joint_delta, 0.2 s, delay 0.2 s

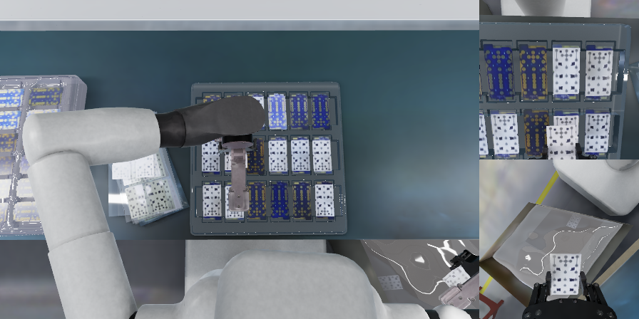R joints 66 116 -112 -121 -25 -25 57, 59 -447 74, -24 4 -97, 79 59 -17, 43. L joints -86 21 119 -94 13 -11 -60, 351 60 55, 0 1 -100, -4 100 1, 43. Camera 131 55 1137, 18 0 -98, 0 -100 0

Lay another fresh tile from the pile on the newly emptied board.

R499500500501503502500515 L517456494530496511497493
